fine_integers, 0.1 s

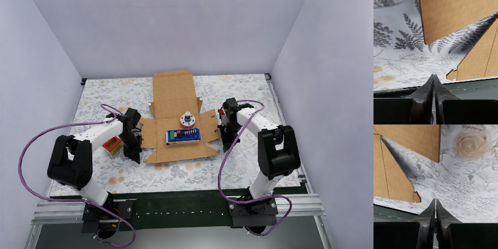R 249 -211 51, -3 20 -98, 10 -97 -20, 0. L 206 188 44, -12 -15 -98, 10 -99 14, 0. Camera -144 -28 913, 53 -1 -85, -3 -100 -1
24854,-21060,5056,-29358,-1571,329,0,20647,18773,4374,29847,1342,-1850,0

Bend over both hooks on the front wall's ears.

24096,-21796,3750,-29829,-1454,1285,0,20377,19725,3507,30418,1629,-2365,0
